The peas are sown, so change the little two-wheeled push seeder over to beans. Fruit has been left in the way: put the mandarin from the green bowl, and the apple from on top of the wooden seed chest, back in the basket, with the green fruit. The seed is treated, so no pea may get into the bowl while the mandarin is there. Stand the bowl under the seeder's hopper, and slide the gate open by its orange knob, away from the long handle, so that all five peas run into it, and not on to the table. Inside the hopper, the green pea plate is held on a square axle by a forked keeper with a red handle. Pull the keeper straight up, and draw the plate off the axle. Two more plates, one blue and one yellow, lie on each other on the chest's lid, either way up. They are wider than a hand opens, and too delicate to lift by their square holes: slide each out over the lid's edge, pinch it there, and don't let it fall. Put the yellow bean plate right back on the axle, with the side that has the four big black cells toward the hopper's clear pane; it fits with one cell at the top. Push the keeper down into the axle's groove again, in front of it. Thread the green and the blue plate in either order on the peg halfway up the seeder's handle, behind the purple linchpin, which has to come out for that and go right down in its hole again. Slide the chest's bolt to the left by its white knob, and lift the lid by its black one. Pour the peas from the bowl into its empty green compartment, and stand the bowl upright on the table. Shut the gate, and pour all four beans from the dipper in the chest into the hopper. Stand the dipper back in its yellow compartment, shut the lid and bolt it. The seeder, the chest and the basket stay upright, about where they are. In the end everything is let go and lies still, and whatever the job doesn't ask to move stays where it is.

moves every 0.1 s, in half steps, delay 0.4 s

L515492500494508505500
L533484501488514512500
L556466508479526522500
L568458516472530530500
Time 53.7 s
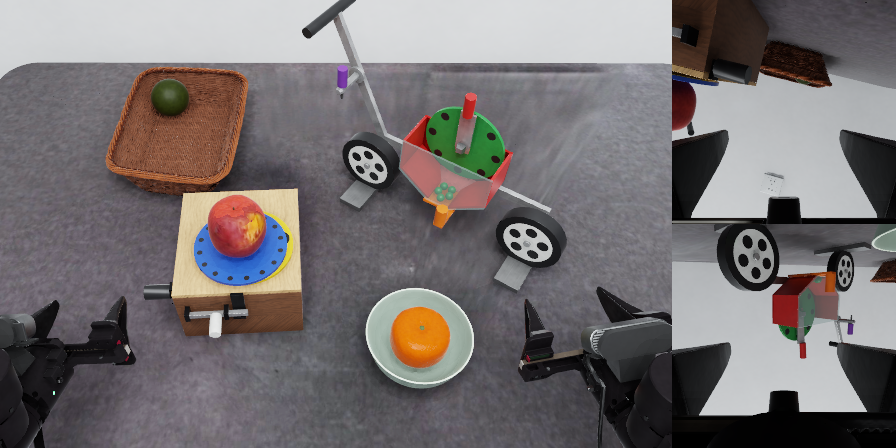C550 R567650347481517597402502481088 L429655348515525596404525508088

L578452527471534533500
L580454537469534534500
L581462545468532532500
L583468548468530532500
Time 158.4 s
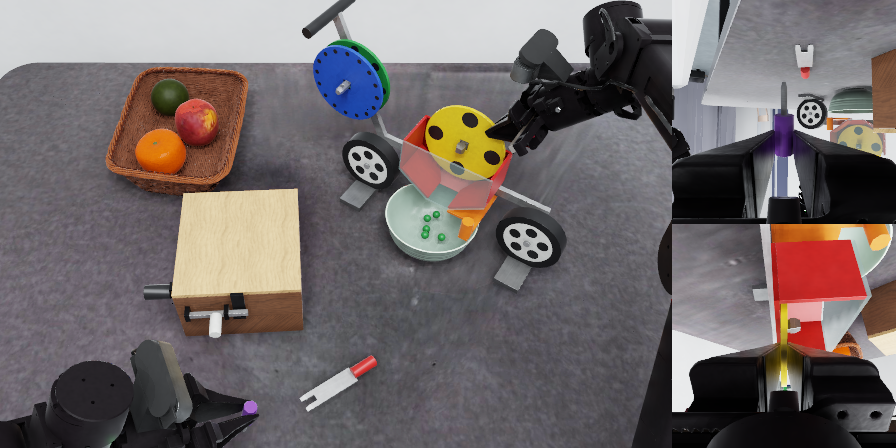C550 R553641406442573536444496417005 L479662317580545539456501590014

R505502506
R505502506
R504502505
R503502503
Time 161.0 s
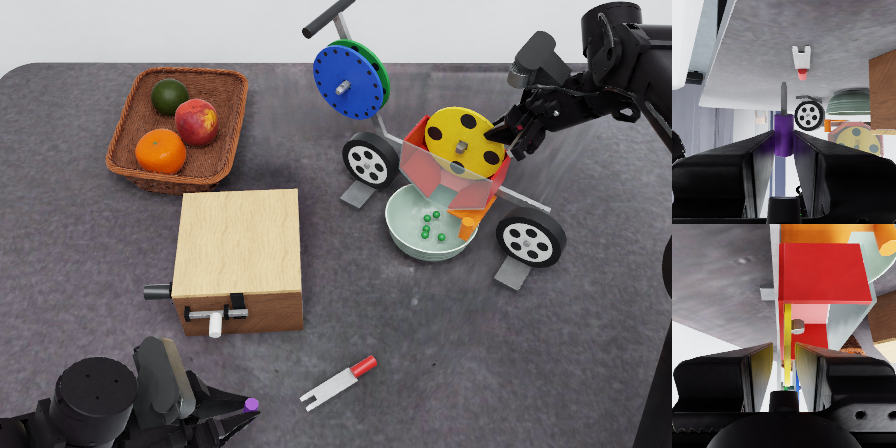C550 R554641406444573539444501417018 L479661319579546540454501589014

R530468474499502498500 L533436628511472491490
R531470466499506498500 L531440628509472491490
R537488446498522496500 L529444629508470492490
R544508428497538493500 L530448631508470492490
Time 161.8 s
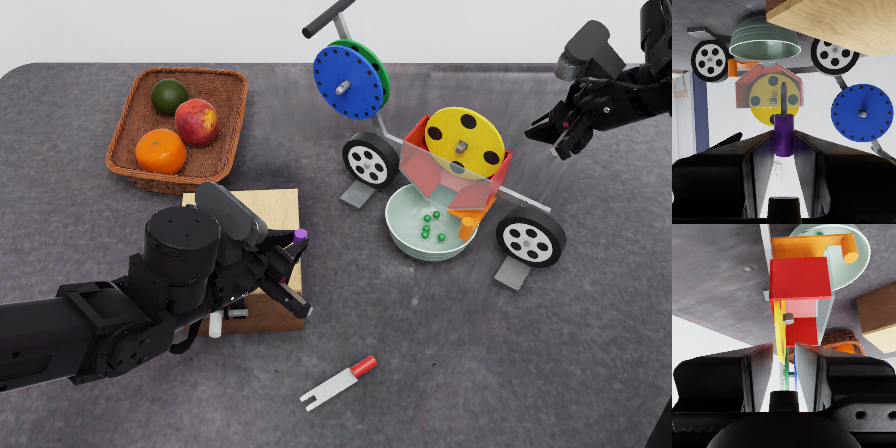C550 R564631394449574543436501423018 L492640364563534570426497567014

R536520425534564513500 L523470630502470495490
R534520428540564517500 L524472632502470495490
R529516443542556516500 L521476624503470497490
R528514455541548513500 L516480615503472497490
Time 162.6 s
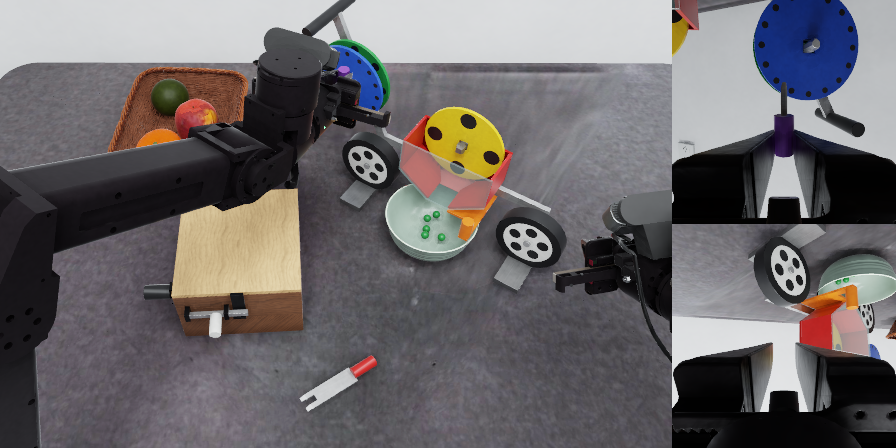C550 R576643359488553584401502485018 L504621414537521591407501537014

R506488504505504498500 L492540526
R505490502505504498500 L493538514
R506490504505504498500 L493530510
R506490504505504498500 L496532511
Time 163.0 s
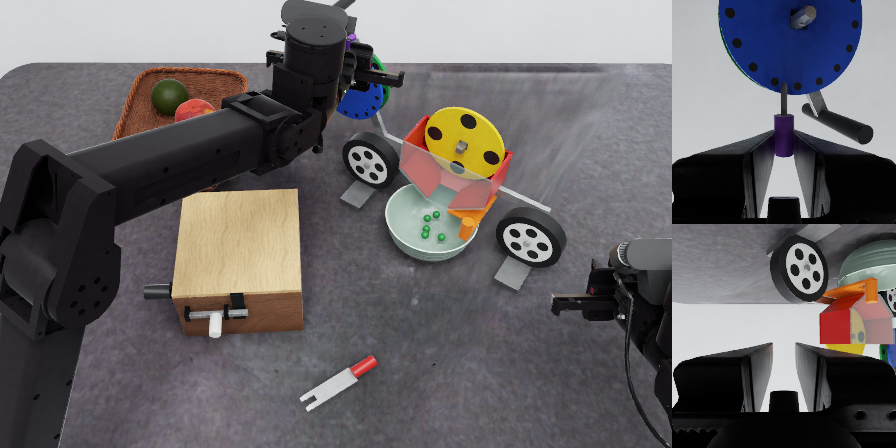C550 R579645355498543590400501498018 L506620427529518594404502529014

R503494503 L497528508
R502496499 L500522504
L502516504
L502516504
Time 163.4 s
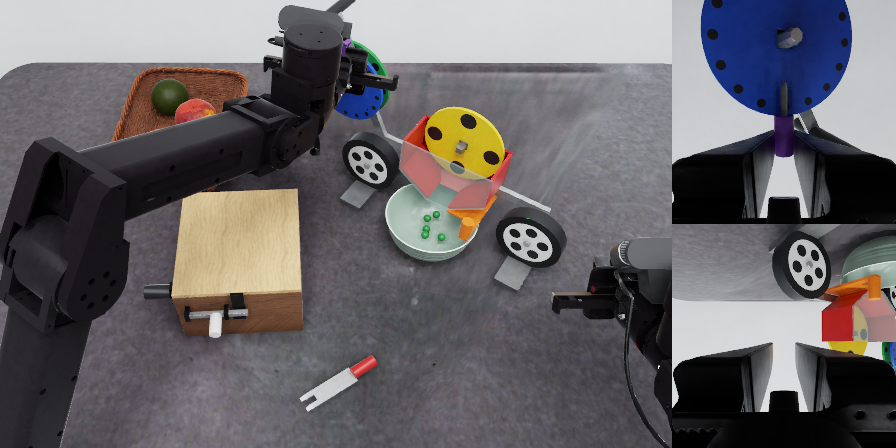C550 R579644355500542591400501499018 L504623430527519594404501527014

L502516504
L501512502
L499508503
L499504503
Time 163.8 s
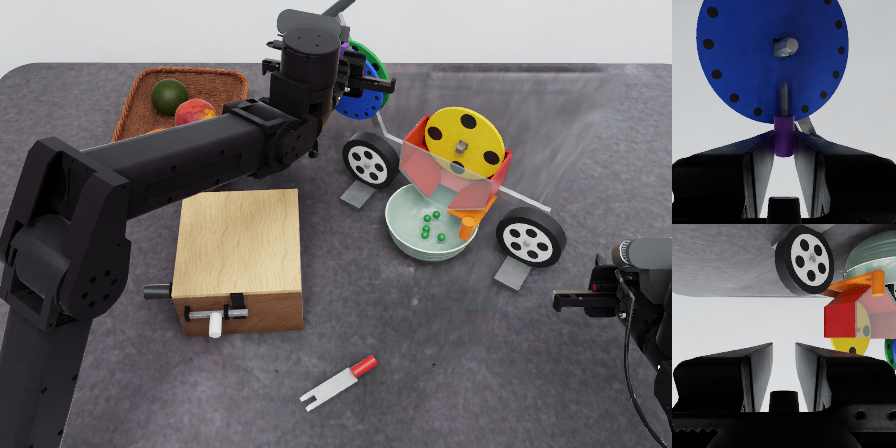C550 R579644356501540592400502500018 L504625430527519594404501527014

hold
hold
hold
hold
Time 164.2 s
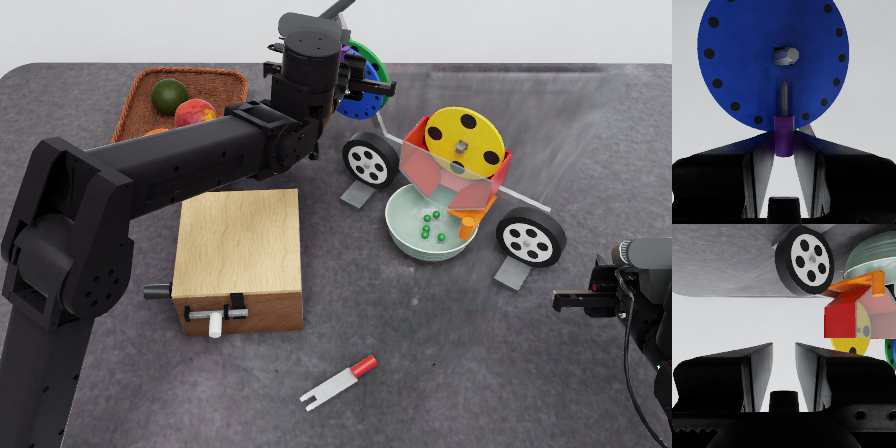C550 R579644356501540591400502500018 L504627430527520594404501528014

L500504500
L500508500
L498512501
L498514501
L496510502
L495506504
L498504501
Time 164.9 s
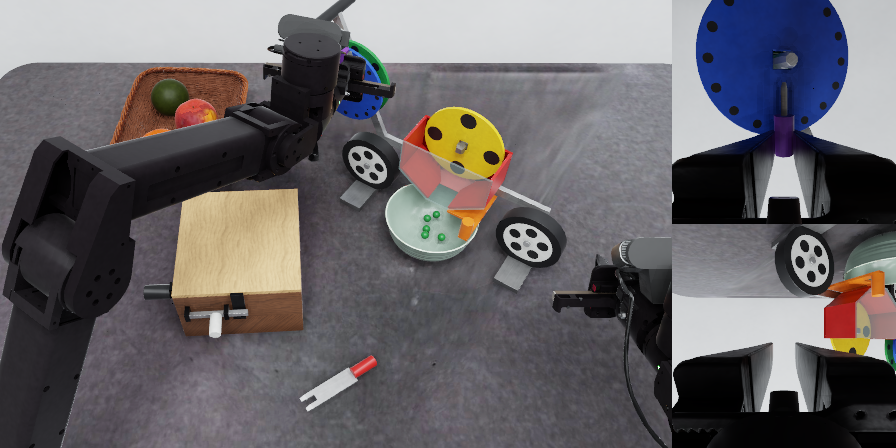C550 R579644355501540591400502500018 L504627431527520594404501528014

L502504499
L504504498
L505506496
L504506498
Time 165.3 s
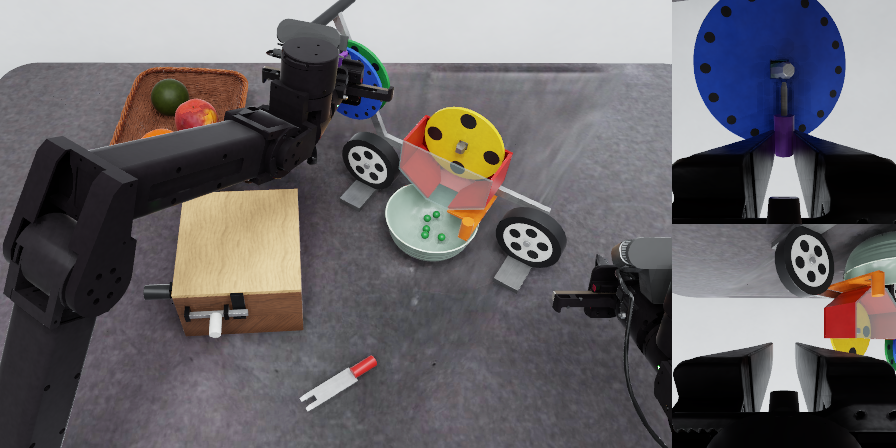C550 R579644355501540591400502500018 L503629431527520594404501528014

L500504500
L498504501
L497504503
L499506503
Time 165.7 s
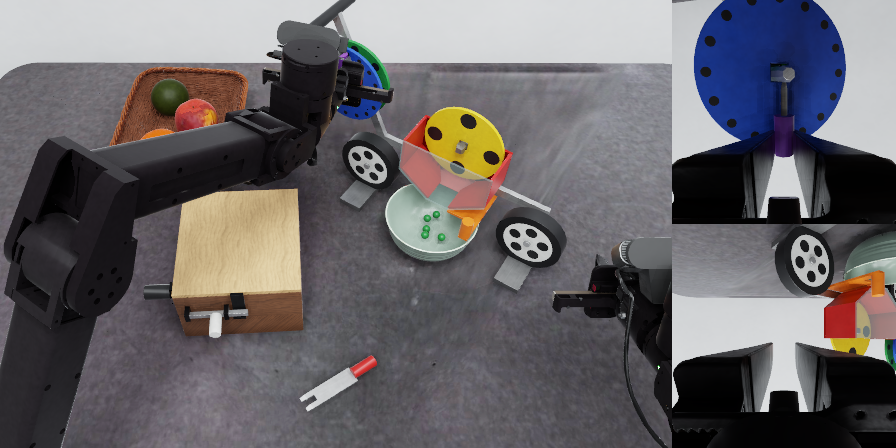C550 R579644355501540591400502500018 L504630431527520594404501528014

L500508500
L502510499
L502516499
L502514499
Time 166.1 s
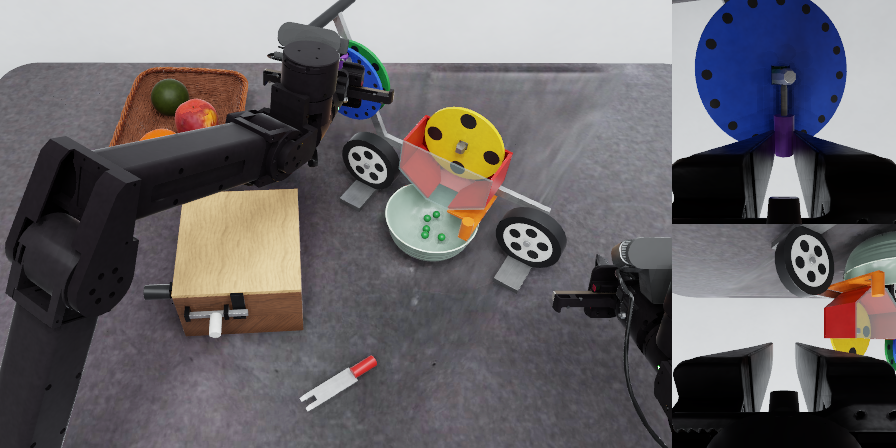C550 R579644355501540591400502500018 L504630431527520594404501528014

L502514499
L502514499
L502514499
L502514499
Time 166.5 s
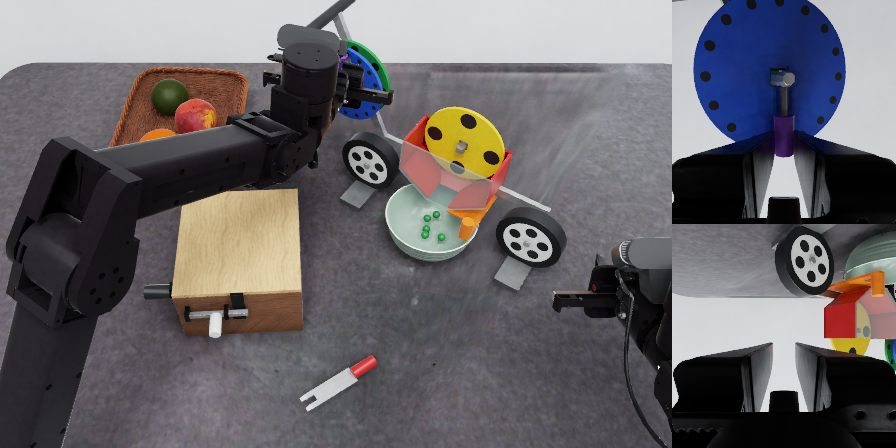C550 R579644355501540591400502500018 L503630431527519594404502527014

L502514499
L502512499
L502512499
L502512499
L502510499
L502508499
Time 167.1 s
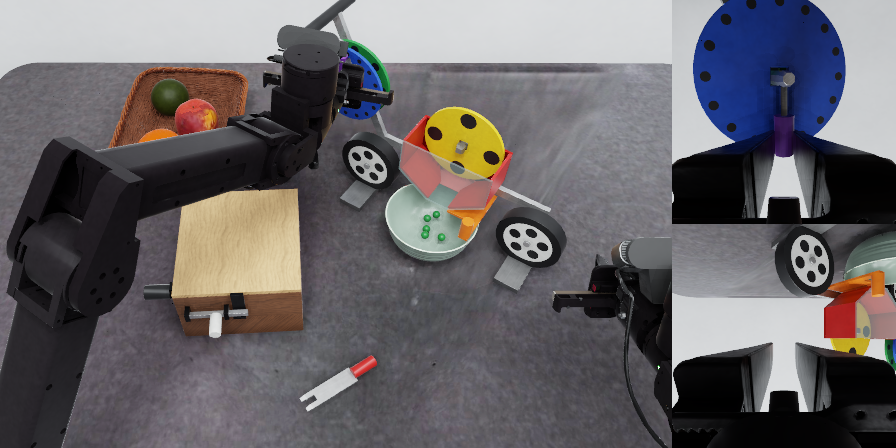C550 R579644355501540591400502500018 L503630431527518595404502527014

L502508499
L502508499
L502508499
hold
L500476500
L498474501
L497482499
L497490499
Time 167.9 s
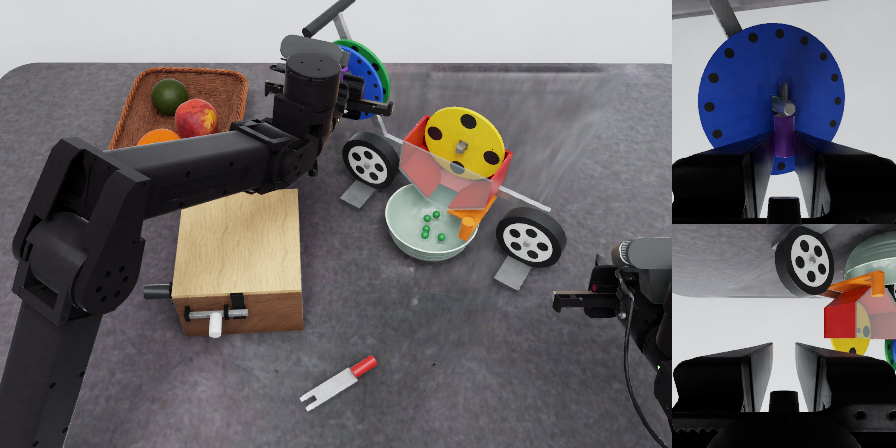C550 R579644355501540591400502500018 L504635431527523594404500528014

L498498501
L498506501
L498510501
L499510503
L499508503
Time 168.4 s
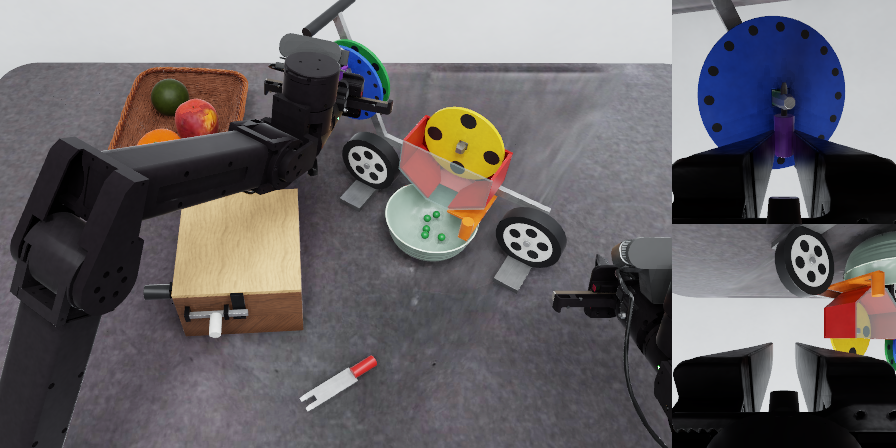C550 R579644355501540591400502500018 L504634431527521594404501528014

L498506501
L498504501500500500516
L498502501500500500516
L498502501500500500513
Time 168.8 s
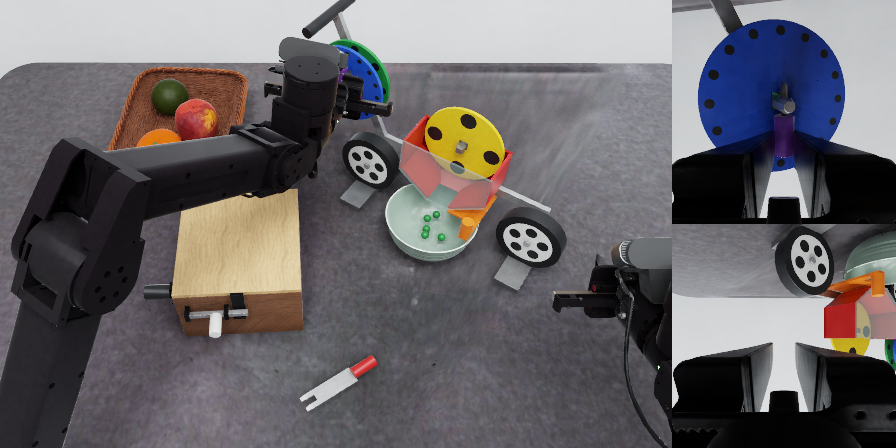C550 R579644355501540591400502500018 L504635431528520594404501528014

hold
hold
hold
hold
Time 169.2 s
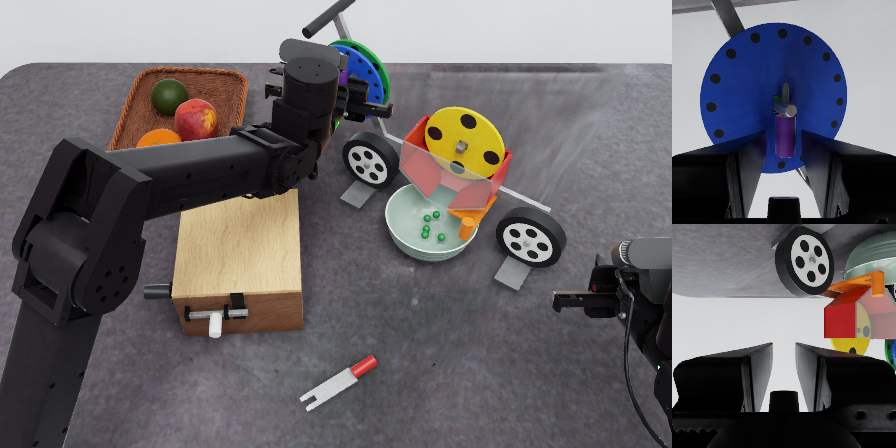C550 R579644355501540591400502500018 L504636431528520594404501528028

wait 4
L494496483
L490492463
L490488448498500501500
L494480443
L504506426491508504510
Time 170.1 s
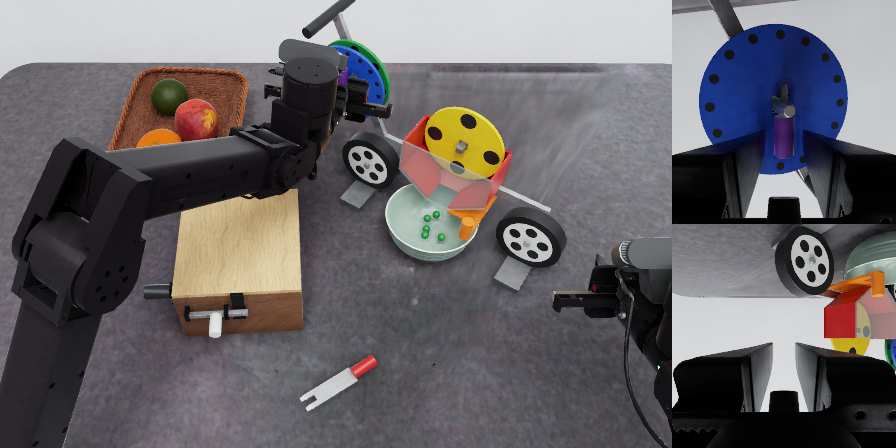C550 R579644355501540591400502500018 L503636430528521594404501528029

L514530408481514511510
L524542386472520517506
L526546372469522518500
L526544366468522521500
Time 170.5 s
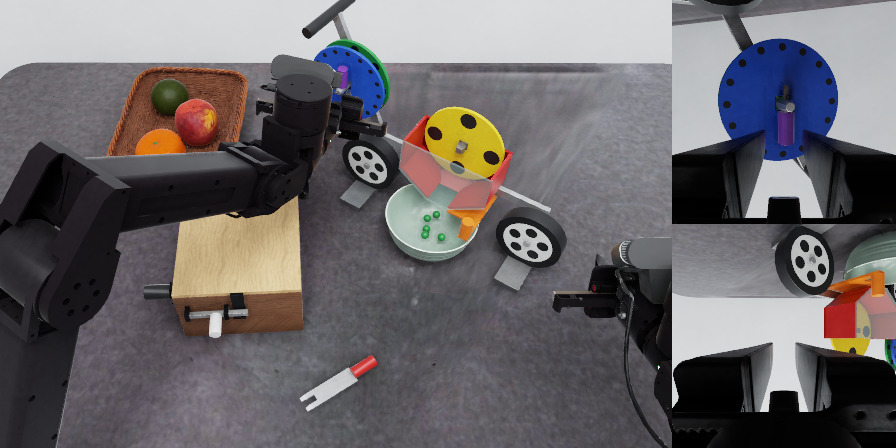C550 R579644355501540591400502500018 L501637420528524593404500529031

L524542367467522524500
L521542366464524527500
L517542366463524530500
L512546365461526531500
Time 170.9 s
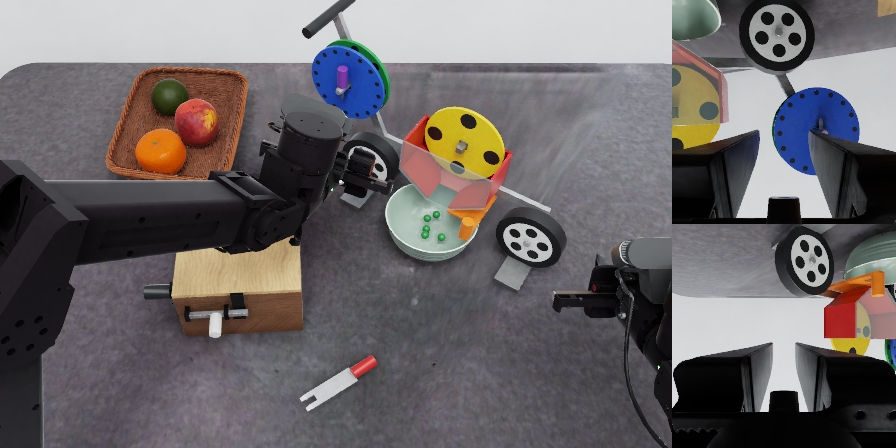C550 R579644355501540591400502500018 L505645399535542584409496541039

L510550366461528531500
L505556375460530529500
L501562379458532528500
L496566403462532523500
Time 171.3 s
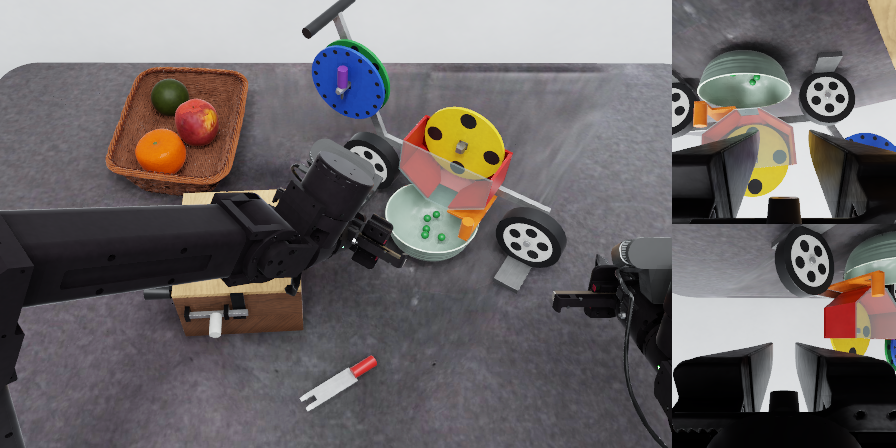C550 R579644355501540591400502500018 L510653374538565566417491556039

L493572420467532519500
L492558447475526513500
L494540463484520507500
L498518481493512503500
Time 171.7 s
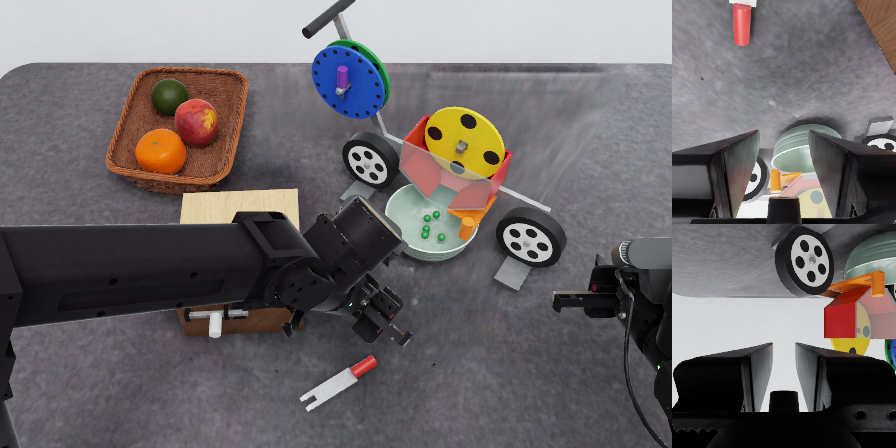C550 R579644355501540591400502500018 L511664351534585540431494572039

L499504494496506502500
L499496498
L499496498
L498496496
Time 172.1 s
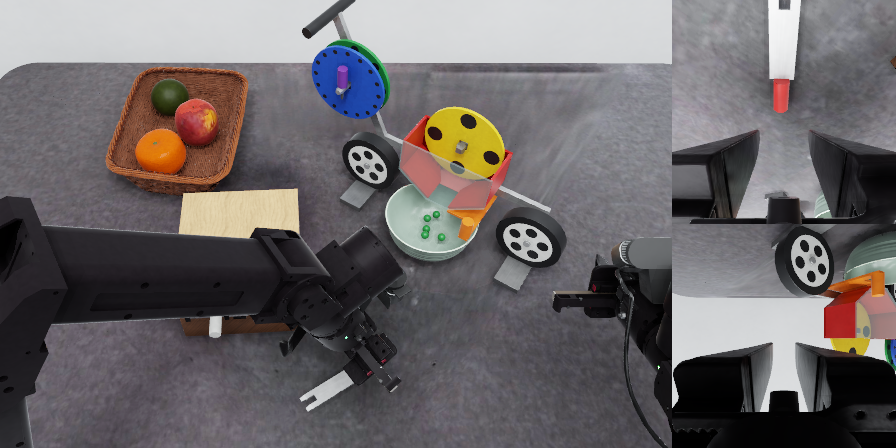C550 R579644355501540591400502500018 L510674342531592522442501581039

L498496496
L499496498
L502496499
hold
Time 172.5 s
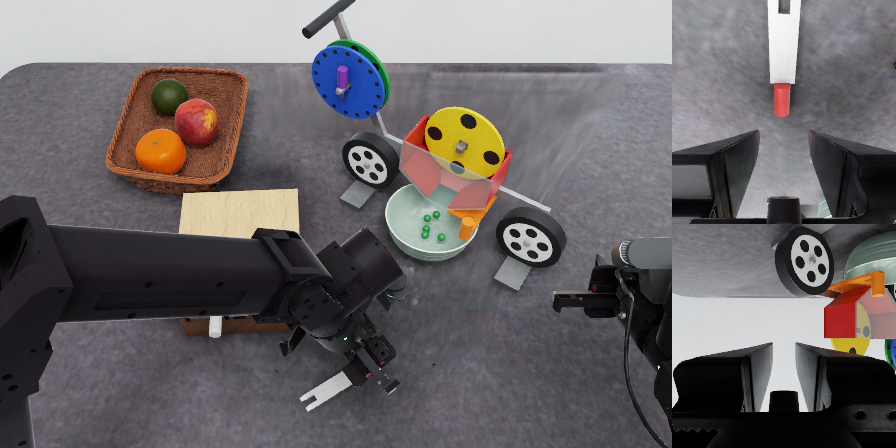C550 R579644355501540591400502500018 L510675342531593521443501582039

hold
hold
hold
L502506499490500513500
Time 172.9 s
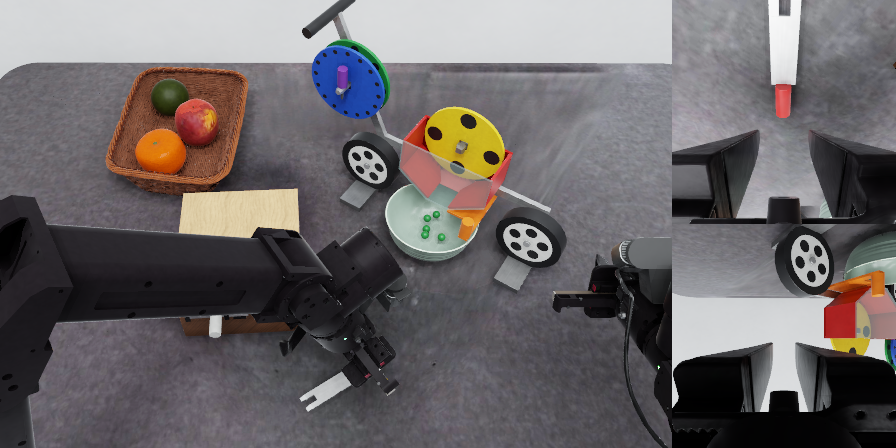C550 R579644355501540591400502500018 L510675342531593520443501582039

L503512501482500528500
L499526498470502546500
L493536494463502558500
L484534489464500556500
L481530487468500551500
L479530487479500536500
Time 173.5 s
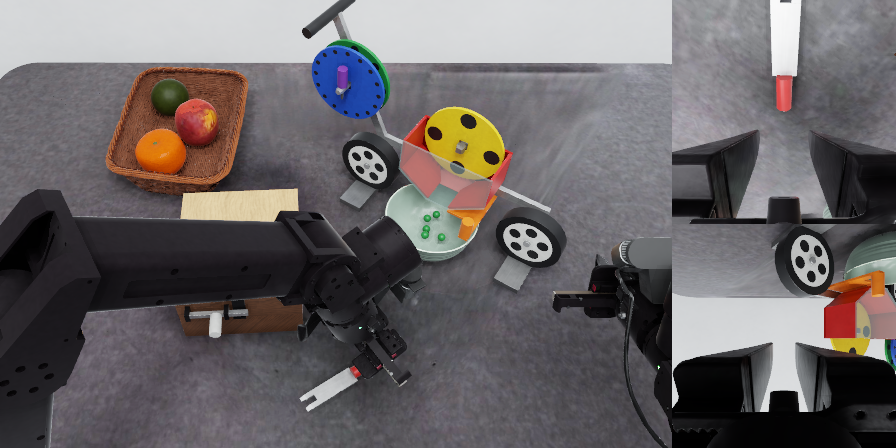C550 R579644355501540591400502500018 L512675343522596514444501583039

L476536486487498521500
L482534488494498511500
L490536493
L494528496497500503492
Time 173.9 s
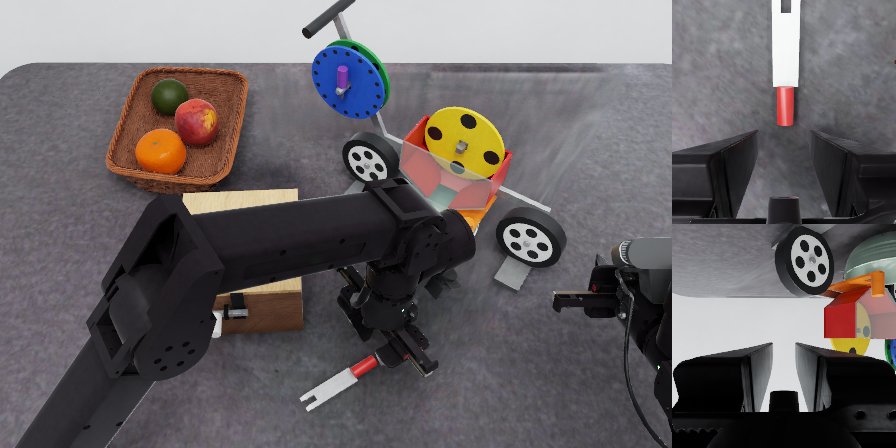C550 R579644355501540591400502500018 L513680343493600495444500583039

L495516498499500503492
L495508498499498503484
L495506498499498503484
L496504500499498503484
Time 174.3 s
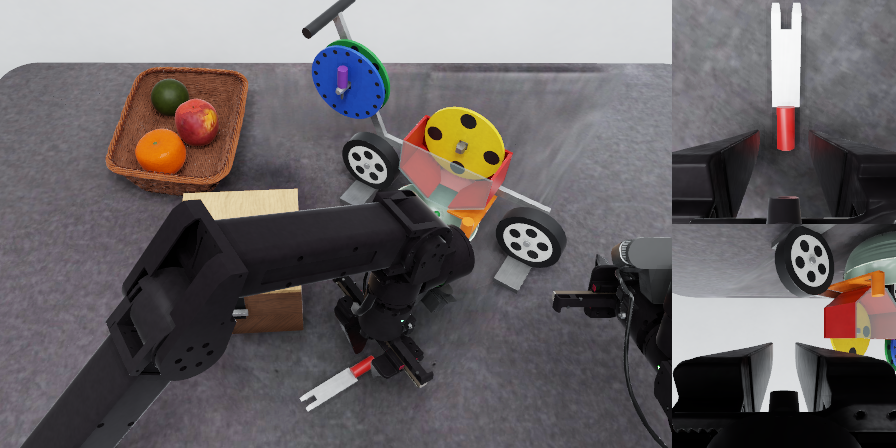C550 R579644355501540591400502500018 L511685342487599491444500583038

L496504500499500503487
L495504498499500503489
L495504498499500503490
L497504499499500503495
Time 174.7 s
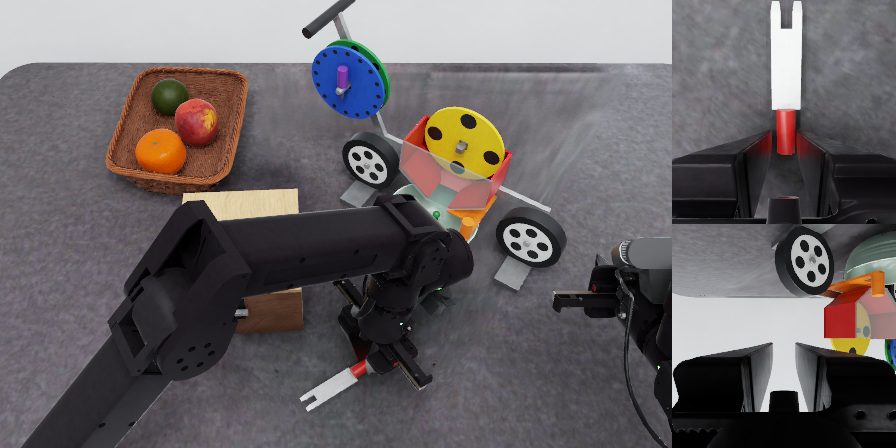C550 R579644355501540591400502500018 L511686342487599491444500583018

L497504499499500503495
L497504499498500501495
L497504499
hold
